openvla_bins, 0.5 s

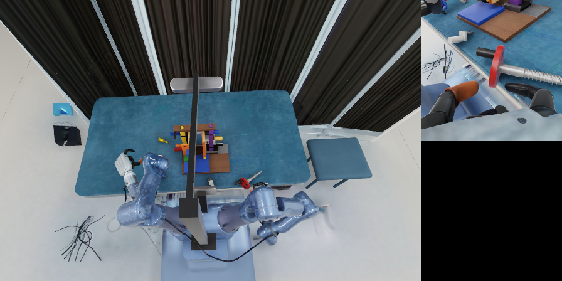R 233 266 1225, -77 -20 60, 58 -59 55, 33, tips 2 99 114, -8 128 135, -13 79 74, -29 85 66, -47 88 59. L -390 81 1183, 50 -39 77, -71 -69 11, 51, tips 0 95 122, 14 141 136, 23 76 91, 36 82 75, 55 87 71. Camera 1265, -1 -48 -88

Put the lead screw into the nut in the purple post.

119 125 136 128 128 128 76 128 128 128 128 128 128 128 128 128 128 128 128 128 128 128 128 128 128 128 128 128 138 128 128 128 128 128 128 128 128 128 128 128 128 128 128 128
